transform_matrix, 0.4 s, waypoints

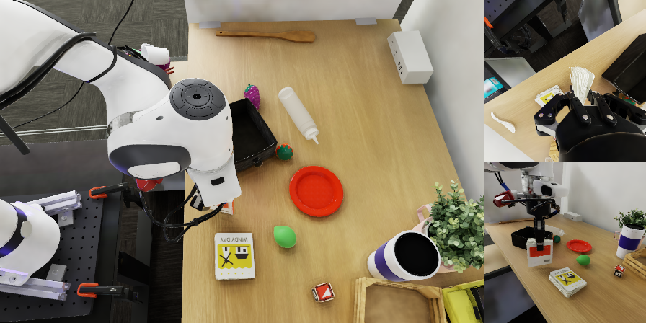R 444 52 103, 0 -1 -100, 52 86 -1, 34. Camera 474 -201 777, 5 44 -90, 100 -8 2
matrix: -0.857 0.515 0.004 0.444 0.515 0.857 -0.008 0.052 -0.008 -0.005 -1.000 0.103; gripper: 0.034

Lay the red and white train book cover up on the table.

matrix: -0.859 0.511 0.000 0.440 0.511 0.859 -0.002 0.053 -0.001 -0.001 -1.000 0.150; gripper: 0.000
